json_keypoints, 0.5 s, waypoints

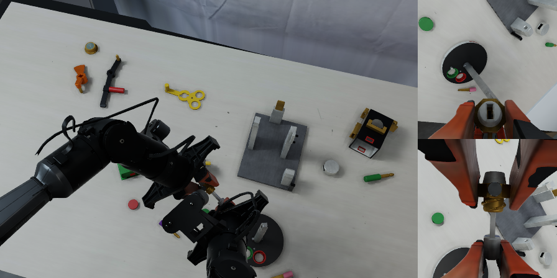R 261 -14 196, 66 14 -74, 67 -56 49, 13. L 290 32 209, 12 -59 -80, 64 -57 51, 25. Camera 68 -32 895, 41 10 -91, 25 -97 0
{"right": {"points": [182.1, -30.4, 285.2, 250.0, -4.3, 188.3, 272.1, -22.8, 204.5]}, "left": {"points": [275.8, 102.4, 305.1, 304.3, 19.0, 220.7, 275.4, 44.4, 197.7]}}

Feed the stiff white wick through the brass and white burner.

{"right": {"points": [189.6, -13.8, 296.0, 259.0, 16.0, 201.4, 279.4, -0.9, 215.9]}, "left": {"points": [274.4, 99.0, 303.9, 291.5, 21.6, 213.2, 278.7, 33.2, 203.2]}}
